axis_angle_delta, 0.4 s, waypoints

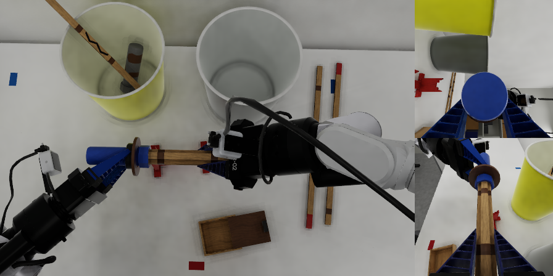R 347 -5 213, 1 82 -57, 100 -1 0, 28. L 350 136 213, 70 -71 0, 1 1 100, 48. Camera 183 -17 1034, 24 0 -97, 1 -100 0

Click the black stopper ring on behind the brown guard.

right position: 0.0 0.0 0.0; rotation: 0.71 0.00 0.70 0.1; gripper: 1.2
left position: -0.1 -0.7 0.1; rotation: -0.49 -0.47 -0.73 0.3; gripper: 3.5
